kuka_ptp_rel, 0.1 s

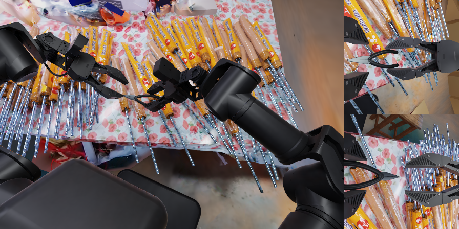R joints -79 -30 80 -102 -51 40 45, 398 136 160, -19 68 -71, 97 26 0, 54. L joints 24 82 29 -122 49 28 -59, 381 230 196, 17 -73 -67, -98 -21 -2, 51. Camera 147 -73 753, 36 16 -92, 41 -91 0

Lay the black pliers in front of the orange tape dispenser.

R: GRIP(13.0)
L: PTP_REL {A1 0.28, A2 2.05, A3 -2.13, A4 0.22, A5 1.51, A6 -1.80, A7 2.64}
L: GRIP(37.9)
